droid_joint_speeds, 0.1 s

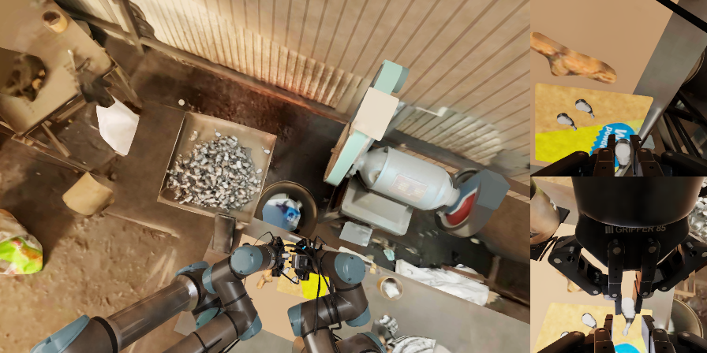R joints -50 -74 -140 -45 112 -246, 292 22 127, -11 40 -91, 95 31 2, 34. L joints 51 -121 153 -144 -101 27, 283 52 110, 15 -38 -91, 93 37 0, 18. Camera 301 143 1234, 20 7 -98, 38 -92 1

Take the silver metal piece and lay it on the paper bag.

[0.00, 0.00, 0.00, 0.00, 0.00, 0.00, 0.62, 0.00, 0.00, 0.00, 0.00, 0.00, 0.00, 1.00]
